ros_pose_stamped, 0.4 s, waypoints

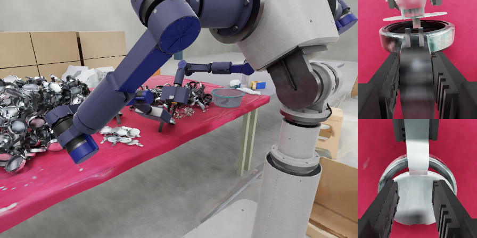R 505 30 62, -26 50 -82, 92 38 -6, 22. L 482 84 50, 30 -72 -62, -93 -38 0, 17. Camera -404 652 483, 74 -56 -38, -60 -80 -1
right_pose: {position: {x: 0.5050, y: 0.0295, z: 0.0617}, orientation: {x: -0.541, y: -0.787, z: -0.139, w: 0.263}}
right_gripper: {position: 0.0218}
left_pose: {position: {x: 0.4816, y: 0.0840, z: 0.0495}, orientation: {x: 0.748, y: -0.503, z: 0.361, w: 0.241}}
left_gripper: {position: 0.0174}

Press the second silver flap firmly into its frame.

right_pose: {position: {x: 0.5044, y: 0.0240, z: 0.0434}, orientation: {x: -0.544, y: -0.783, z: -0.138, w: 0.266}}
right_gripper: {position: 0.0202}
left_pose: {position: {x: 0.4818, y: 0.0840, z: 0.0496}, orientation: {x: 0.748, y: -0.502, z: 0.361, w: 0.241}}
left_gripper: {position: 0.0000}
